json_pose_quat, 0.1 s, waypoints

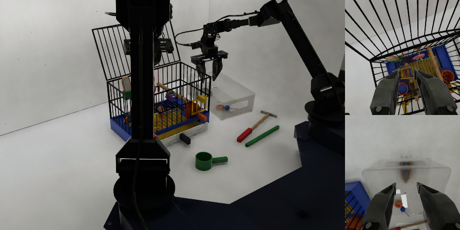R 542 -312 71, -2 -2 -100, -12 -99 2, 44. L 461 34 230, 51 -5 -86, -24 -97 -9, 28. Camera -485 553 668, 72 -48 -50, -56 -83 0
{"right": {"position": [0.542, -0.312, 0.071], "rotation": [0.009, 0.998, -0.061, -0.010], "gripper": 0.044}, "left": {"position": [0.461, 0.034, 0.230], "rotation": [0.010, -0.956, 0.128, -0.265], "gripper": 0.028}}

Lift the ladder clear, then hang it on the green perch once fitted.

{"right": {"rotation": [0.007, 0.998, -0.059, -0.011], "gripper": 0.045}, "left": {"position": [0.453, 0.022, 0.239], "rotation": [0.103, -0.959, 0.110, -0.239], "gripper": 0.027}}
